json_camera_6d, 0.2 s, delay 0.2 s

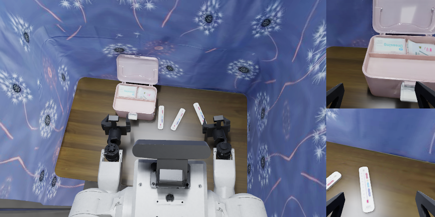R 258 54 1327, -8 -67 73, 99 -13 -1, 89. L -225 41 1285, 0 -74 67, 100 3 3, 89. Camera 1411, 0 -36 -93
{"right": {"position": [0.258, 0.054, 1.327], "rotation": [-0.098, -0.728, -0.679, 0.992, -0.126, -0.008], "gripper": 0.089}, "left": {"position": [-0.225, 0.041, 1.285], "rotation": [0.037, -0.667, -0.744, 0.999, 0.026, 0.026], "gripper": 0.089}}

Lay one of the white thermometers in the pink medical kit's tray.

{"right": {"position": [0.236, 0.066, 1.419], "rotation": [-0.206, -0.823, -0.529, 0.948, -0.301, 0.100], "gripper": 0.089}, "left": {"position": [-0.222, 0.040, 1.286], "rotation": [0.037, -0.667, -0.744, 0.999, 0.026, 0.026], "gripper": 0.089}}
